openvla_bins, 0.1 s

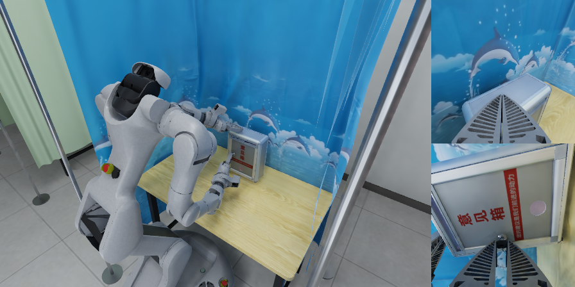R 86 74 1499, 29 -59 75, -14 75 65, 20. L 140 -78 1441, 85 22 48, 30 55 -78, 0. Camera 1050, 0 -83 -56

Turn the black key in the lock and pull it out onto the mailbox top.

126 130 124 123 131 122 0 128 128 128 128 128 128 0
